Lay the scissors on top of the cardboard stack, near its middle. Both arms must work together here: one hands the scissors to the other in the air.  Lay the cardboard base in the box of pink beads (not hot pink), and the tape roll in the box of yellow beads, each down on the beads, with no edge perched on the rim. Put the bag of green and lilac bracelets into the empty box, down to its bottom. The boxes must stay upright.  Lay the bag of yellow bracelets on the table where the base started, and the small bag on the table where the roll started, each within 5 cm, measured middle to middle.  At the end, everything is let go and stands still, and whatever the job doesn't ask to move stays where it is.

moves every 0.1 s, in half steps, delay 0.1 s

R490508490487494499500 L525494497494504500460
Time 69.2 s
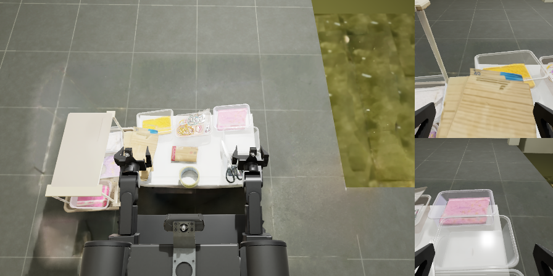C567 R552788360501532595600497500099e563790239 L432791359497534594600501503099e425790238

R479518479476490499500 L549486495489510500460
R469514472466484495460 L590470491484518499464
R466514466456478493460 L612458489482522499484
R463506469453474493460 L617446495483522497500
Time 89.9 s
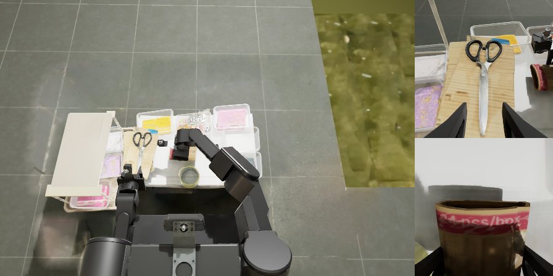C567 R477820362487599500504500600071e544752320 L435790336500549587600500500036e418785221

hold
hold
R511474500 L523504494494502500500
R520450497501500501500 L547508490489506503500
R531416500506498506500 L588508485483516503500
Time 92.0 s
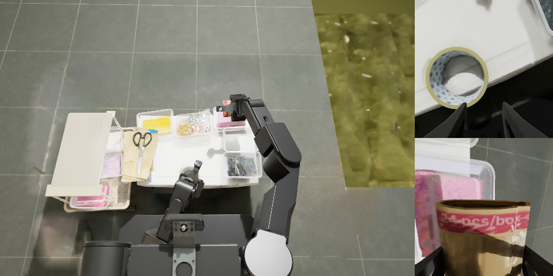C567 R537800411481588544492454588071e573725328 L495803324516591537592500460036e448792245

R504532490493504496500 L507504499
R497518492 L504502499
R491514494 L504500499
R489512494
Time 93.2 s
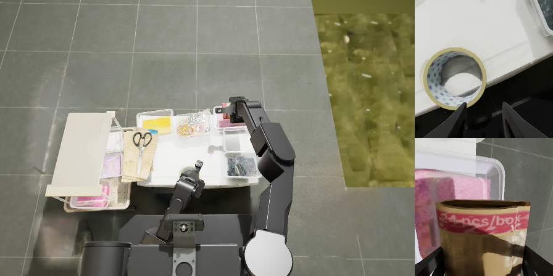C567 R538805411483589542492456590071e568726329 L496804324517592537591500459036e448792246

hold
R494504500501500496500 L504522510
R490510502501502490500 L507544518
R482516499503502489500 L506562520
R476516499501502490500 L504566518e475500523
R489526497 L500554514e471500527
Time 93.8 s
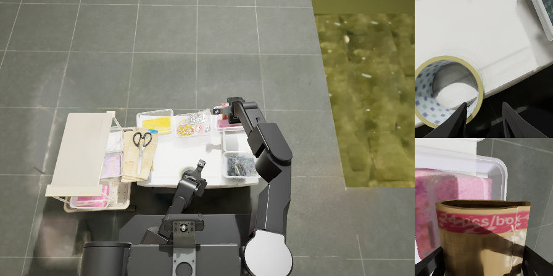C567 R536807411490590543491456589071e566727329 L498811327518591537591499459036e447792247

R497532500 L496542513500502506500
R508538500 L501530507
R511540497 L504528507
R510534498 L503516506499500501465e483498520
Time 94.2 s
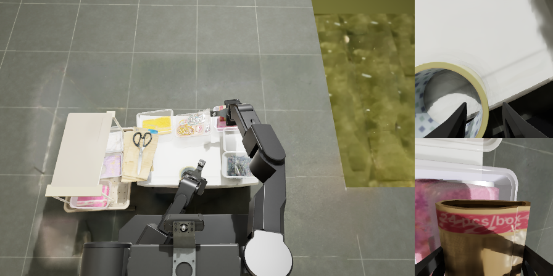C567 R534812411490590543491456589071e561729330 L498819330517591537591500458036e444792250

R508526500 L500506503499500501465e479498521
R507516501500500497514 L497500503503504503478
R508508500500500497508 L496502499500500500492
R508502500 L499502496500500500492
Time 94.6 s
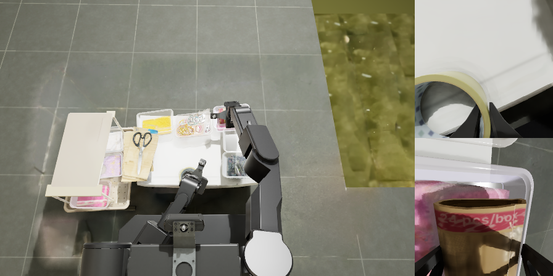C567 R535817411490590543491456589078e556730330 L499819331517591537591500458009e442791253

R506500500 L499502496500500500492
R506500500 L499502496
R503500500
hold
hold
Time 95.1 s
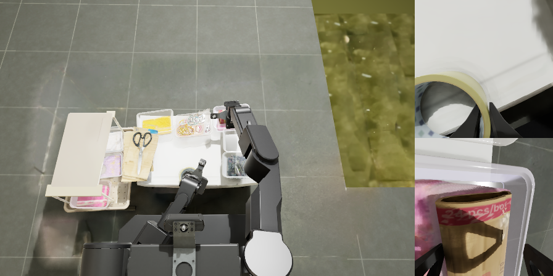C567 R535817411490590543491456589079e557730330 L499819331517591537591500458009e442791253

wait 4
R500476500 L496478504
R500450500 L496456507
R492426500502512510500 L485434535504496499492
R487414502504524513500 L477420567506492497492
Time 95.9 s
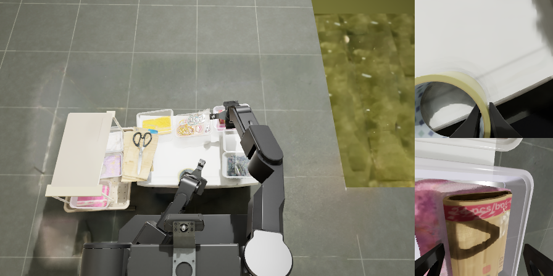C567 R535813409494591542491458590079e561730329 L497817330515593534591500458009e441791255

R465420496507536524500 L464412594507486496492e484482591
R453440482506546528500 L457416601507484496492e478476596
R454468469505550530521 L447426602507486501492
R460472472505550530521 L447438602504482499492
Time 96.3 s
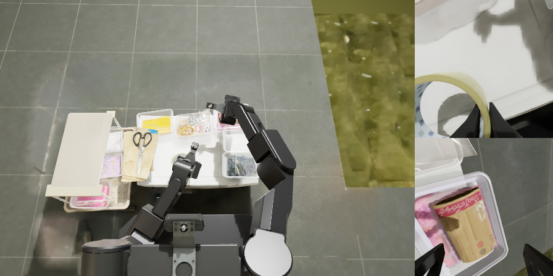C567 R531800408498588547524455586083e572736324 L490803345513592537594500465009e437787270

R466470480505550530514 L446452604501478499492
R467470485506552528500 L442458605500478500492e422426625
R463478483503552528500e470564468 L433458608502482510492e439428611
R446482478503548531500 L440458607501480507492
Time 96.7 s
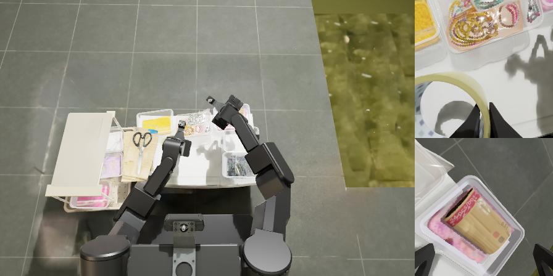C567 R529796404504587550563459566099e573749316 L479793364509592539598499479009e429778289

R443480481505550530500 L454468601499478499492
R456478482504550527500 L453472602499478496492
R462480485504550527500 L451500604500480497492
R460482483504552527500 L454528601499482499492
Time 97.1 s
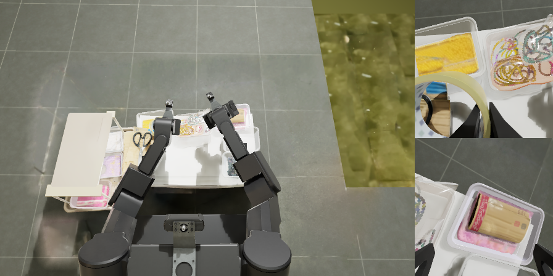C567 R523793400508586550589471535099e564759312 L467788384502591541600501493009e426768302

R459486482504552527500 L462560578493486499492e512462542
R457486481504550527500 L469572562493490499492e512466537
R459490479502550527500 L481562537496494501492
R459494479502552527500 L499554513494498500492
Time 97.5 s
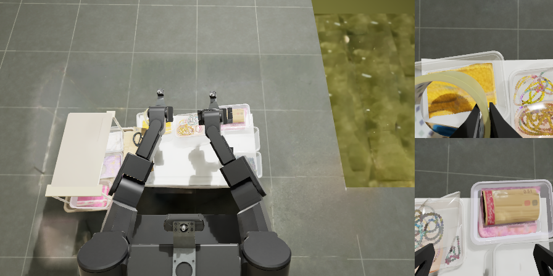C567 R517791397513586550599487496099e552764309 L458797400498591542600501502009e427762309

R457502481502550524500 L516528501
R459514476499546524500e442498502 L521508498
R469520478496534518500e462494505 L517498500
R477516486496522510500 L517498500
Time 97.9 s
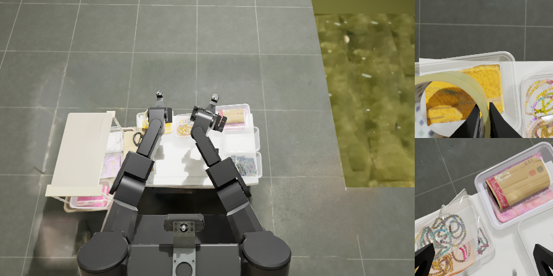C567 R511790392516587547592504461099e539766308 L457803401497592540600502503009e428761310

R484506496499512504500 L518498501
R482502499 L518498501
R494498503 L514498500
R501498504 L507498501
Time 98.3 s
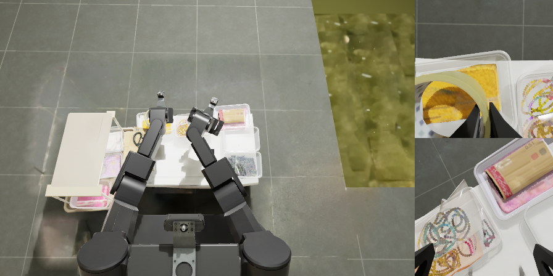C567 R508792390516588545589506455099e537766308 L459803400498592540600501502009e428761310

R501498504
R500498503
R499496504
R497496503
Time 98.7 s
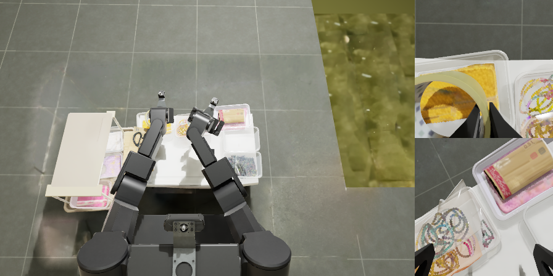C567 R509792391517588544589506454099e537766308 L459803400498592540600501502009e429761310

R497496503
R497498500
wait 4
L500516503
L499532507
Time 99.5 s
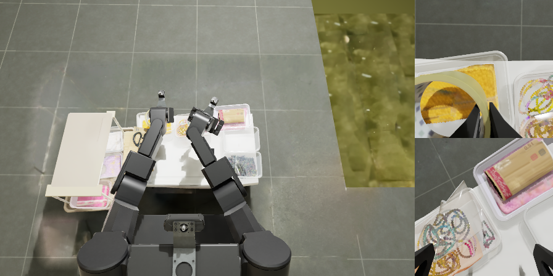C567 R509792391517588544589506454099e536765309 L459803401499591540600501502009e429761310

L499544501
L497548497
L496546496
L497548494
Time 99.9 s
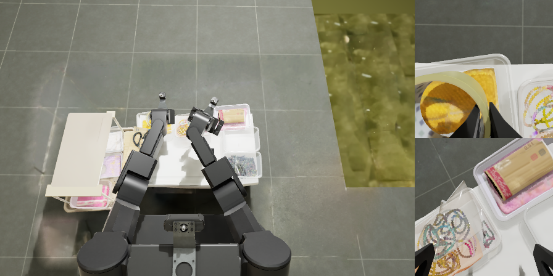C567 R509792391517588544589506454099e536765309 L459809402499591541600501501009e431761311

L499544493
L497540492
L499526493
L497514494
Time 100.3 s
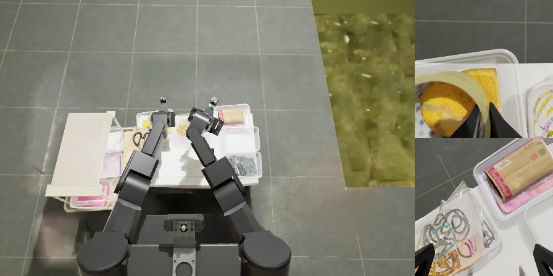C567 R509792391517588544589506454099e536765309 L459816402499591541600501502009e432761311

L499506496
L500504497
L500504497
L500504497
L500504497
L500504497
L500504497
L500504497
hold
L500502500499502499514
L500500500500502500512
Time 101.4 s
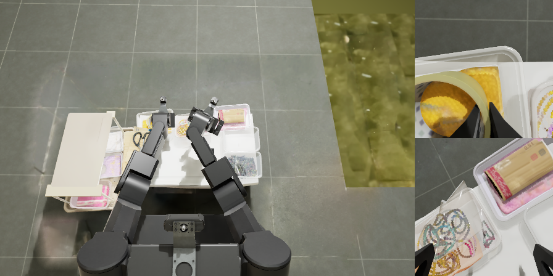C567 R509792391517588544589506454099e536765309 L459817402499592540600500501009e432761311

L496502499500500500511
hold
hold
L496498501
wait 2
L500478500
L500456500
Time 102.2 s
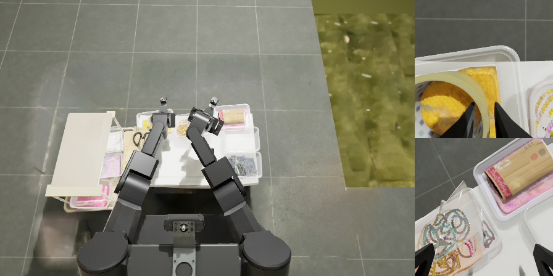C567 R509792391517588544589506454099e536765309 L460817402500592539600500501020e432761311

L500430506
Re516490513 L494420506
Re520486514 L494420509506518503540
R507494507 L502426510504534504540
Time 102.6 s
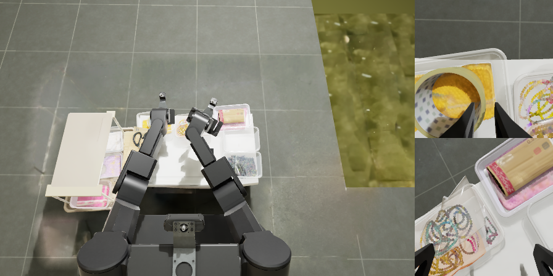C567 R506793390515589544589507455099e536765309 L460806401502592538600499499026e429761311

R520494508 L497446511503546506540
R510500501 L499456513504554504524
Re520486514 L494470509503554506513
Re521484515 L490478507500552506500
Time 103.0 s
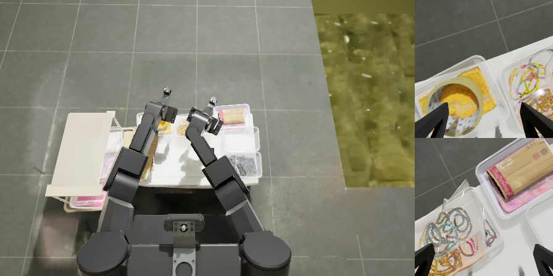C567 R507792390516588544589507454099e538764310 L463797401514592536593500464074e422756313

R506494506 L492480509499552507500
L490482510499550507500
R472508500 L490484507499550507500
R449512503 L486488506496550507500
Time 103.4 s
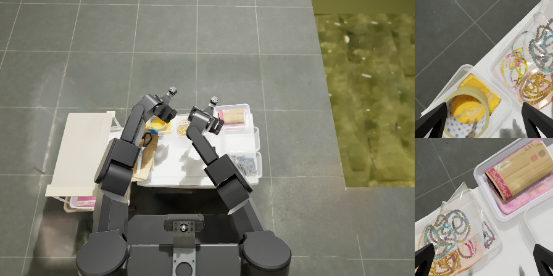C567 R509791392517587545589506454099e539762312 L464792402526592529571503429076e418746318

R422524505494502503500e438468520 L485488507496546507500
R438520501496502504500e459468522 L483494509497522506500e507450527
R477510500e492476520 L484504504497502506500e503482508
R473518504 L499504499499518504500
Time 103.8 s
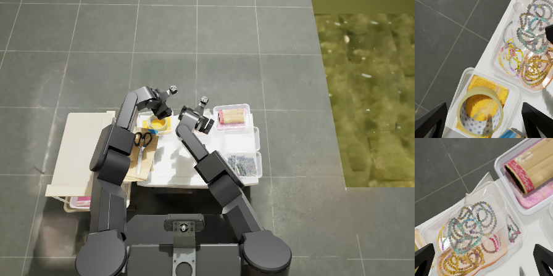C567 R498793393516588546588508454099e532758315 L462788404530593522550504414076e418734325

R487536513 L501504496496528504500
R484532502492502500500e480482511 L493498504496514507500e521458521
R492534500492502503500 L496484510500512506500
R504518507 L500498500499508501500
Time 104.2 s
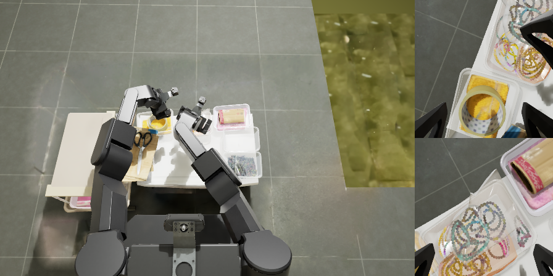C567 R496797395517587546588507454099e529756316 L463788403532593517538504407076e421728328

R503516497496504501500 L496506499
R493510493
R491508492
R490510490494500503500
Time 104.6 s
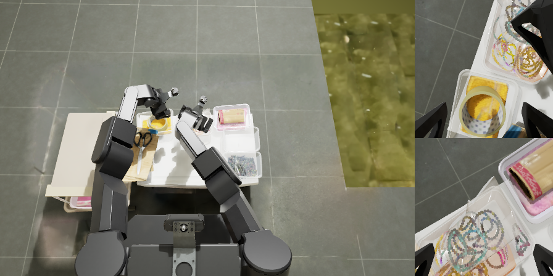C567 R498798397519587546588506453099e529755316 L463789403532594515536503407076e422727328

R491508492
R494506494
R494502497
R496502499
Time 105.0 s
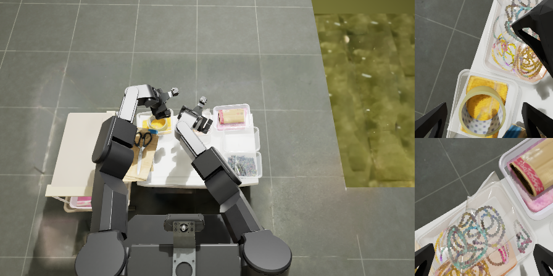C567 R497799396518588545588507453099e529755316 L463789403532594515536503407076e422726329

hold
hold
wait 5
Re514480517
Re529460534
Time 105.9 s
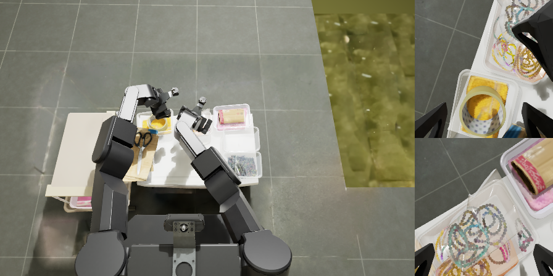C567 R495800395516589543588508452099e529754317 L463789403532594515536503407076e422726329

R518486513507498490500e537446542
R531488514504502493500e536456532
R526490511506502491500
R511492506507502493500
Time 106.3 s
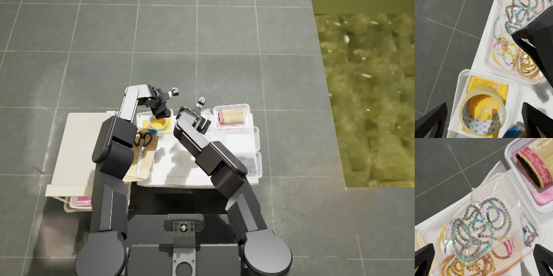C567 R495800395514590542588508453099e533747322 L463789403531594515536503407076e422726329

R510494504504502493500
R504496501503500494500
R506498503
R510496504
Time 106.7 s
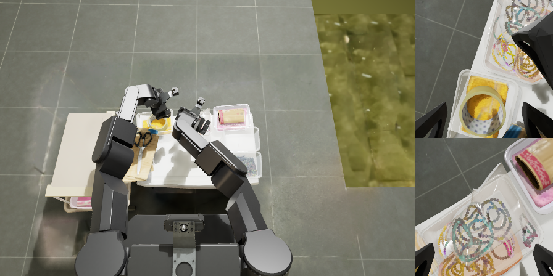C567 R495800395516588544588507453099e533747323 L463789403531594515536503407076e422726329

R507500501
R507500501
hold
hold
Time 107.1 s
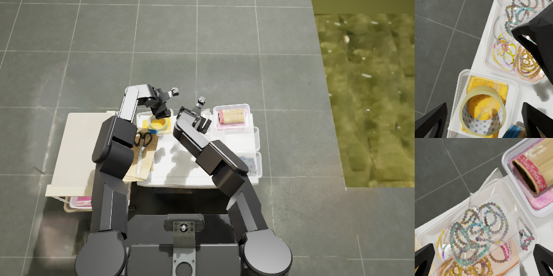C567 R496799395517588544588506453099e533746323 L463789403531594515536503407076e422726329

hold
R504520510
R511542520
R516552513496506501500
R507548501493506501500
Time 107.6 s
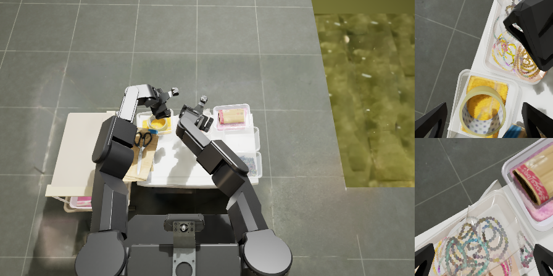C567 R499803400518586547588507453099e533746323 L463789403531594515536503407076e422726329

R489536497494502503500
R489530500
R493518499496502501495
R494512494496502501495
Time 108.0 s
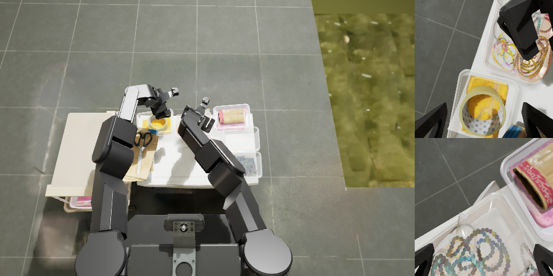C567 R500808401518587546588507452099e531746323 L463789403531594515536503407076e422726329

R490506493497500500495
R489508492497500500495
R489508492499500501495
R489508492497500503495
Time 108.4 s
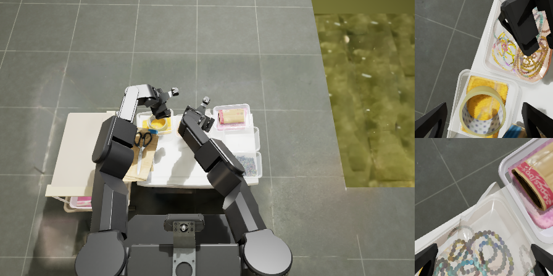C567 R501808401519587545587506452090e530745323 L463789403531594515536503407076e422726329

R490506493497500503495
R491504494499500501495
R494504494499500501495
R496504496499500501495
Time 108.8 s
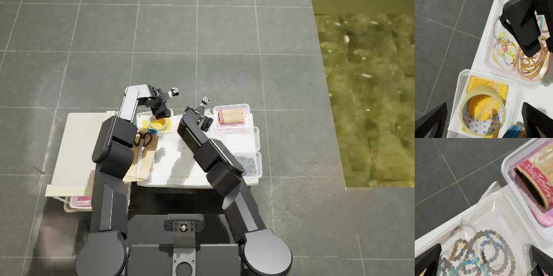C567 R500808401518587545587507452084e529745323 L463789403531594515536503407076e422726329

R497504497500500500495
R500504497499500499495
R500504497499500499495
R500504497499500499508
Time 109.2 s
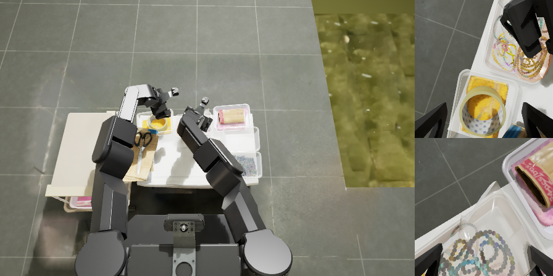C567 R499809401518587545587507452082e529745323 L463789403531594515536503407076e422726329

R500504497
R500504497
R501504499
R501504499
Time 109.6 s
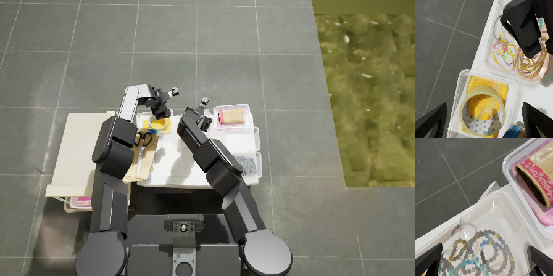C567 R499809401518587545587507452082e529745323 L463789403531594515536503407076e422726329

R503504497
R503504497
R501502499
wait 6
R501502499500500500514
R501502499500500500512
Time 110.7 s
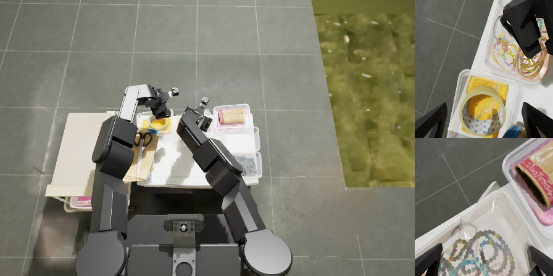C567 R499809401519588545587506451084e529745323 L463789403531594515536503407076e422726329

R500502500500500500508
hold
hold
hold
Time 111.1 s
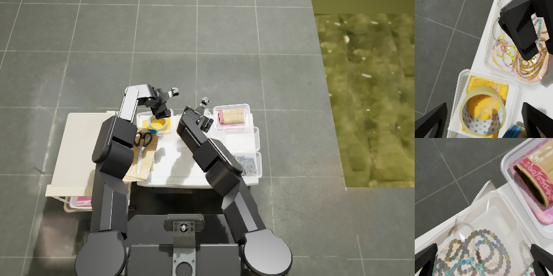C567 R500809401519588544587506451092e529745323 L463789403531594515536503407076e422726329

R496504493
R493504487
R491504489501498501495
R494504492501496501495
R501506496500498500495
R506504497499500499495
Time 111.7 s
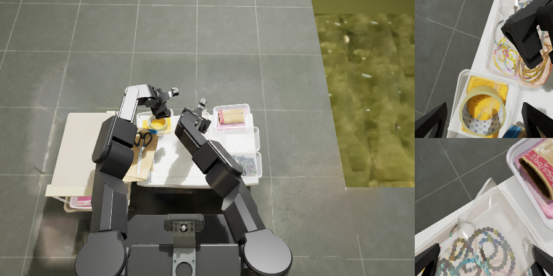C567 R497809399517588545588507452087e529746322 L463789403531594515536503407076e422726329

R510504498499502499495
R508504500499502499495
R510504498499502499495
R510504498499502499495
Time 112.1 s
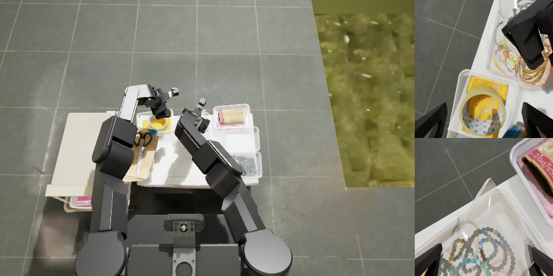C567 R496809399516588545588508453082e529747322 L463789403531594515536503407076e422726329

R508504500499502499495
R508504500499502499508
R508504500
R510504498
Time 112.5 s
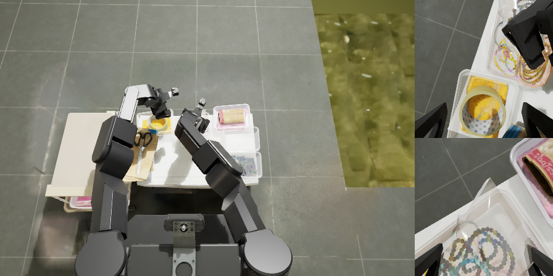C567 R496809399516588545588508453081e529747322 L463789403531594515536503407076e422726329

R510502498
R508502500
R508502500
R508504500
R508502500
R508502500
R508502500
R508502500
R508502500
R508502500
R507502501
R507502501
R510488501
R508474500
R507476507
R502480516508498500500
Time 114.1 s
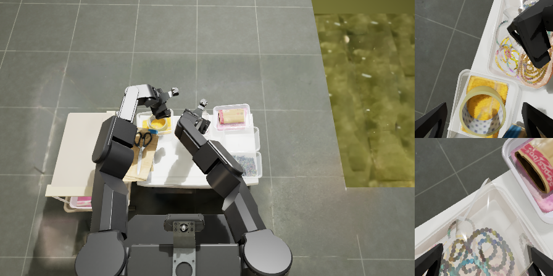C567 R498808397518589541587505451080e529746322 L463789403531594515536503407076e422726329

R494480514508498500500
R493480513507496501500
R493480513506496503500
R494480514506498503500
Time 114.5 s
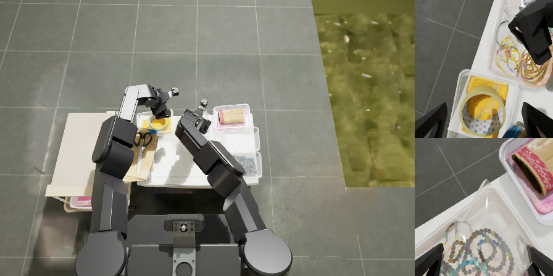C567 R498808397518589542587505451080e530747322 L463789403531594515536503407076e422726329

R494480511
R493482510
R493484510
R497490506503500500508
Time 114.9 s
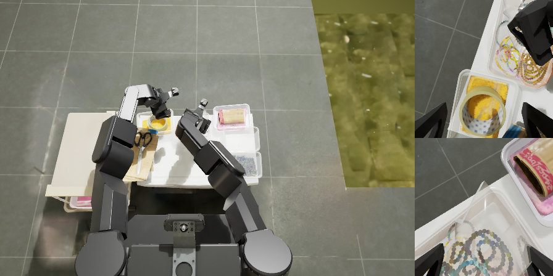C567 R498808398517588543587506452079e530747322 L463789403531594515536503407076e422726329

R499490507
R497492506
R497494503500500500508
hold
